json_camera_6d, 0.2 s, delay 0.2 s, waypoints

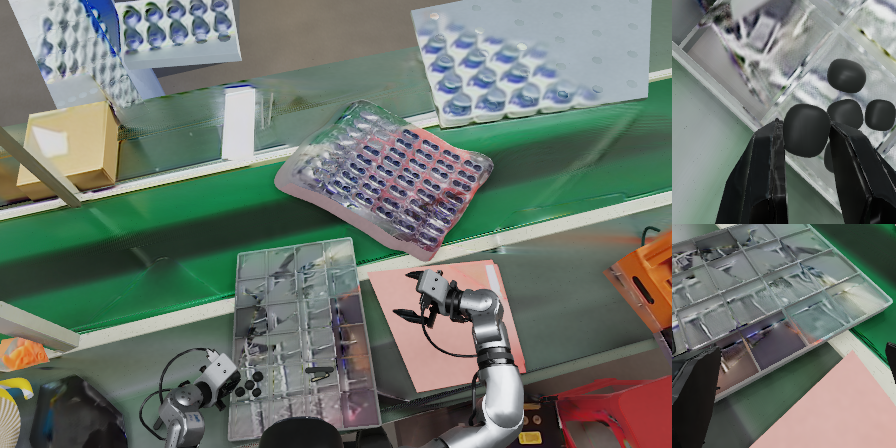R 146 149 958, -80 -5 60, 37 -83 42, 80. L -235 351 1023, 41 -1 91, 72 62 -32, 21. Camera 1138, -1 -45 -90
{"right": {"position": [0.146, 0.149, 0.958], "rotation": [-0.477, -0.555, -0.681, 0.371, -0.830, 0.417], "gripper": 0.080}, "left": {"position": [-0.235, 0.351, 1.023], "rotation": [0.563, -0.783, -0.264, 0.716, 0.622, -0.318], "gripper": 0.021}}

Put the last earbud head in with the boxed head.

{"right": {"position": [0.146, 0.149, 0.958], "rotation": [-0.471, -0.556, -0.685, 0.377, -0.829, 0.413], "gripper": 0.080}, "left": {"position": [-0.230, 0.350, 1.023], "rotation": [0.567, -0.776, -0.276, 0.704, 0.630, -0.328], "gripper": 0.000}}
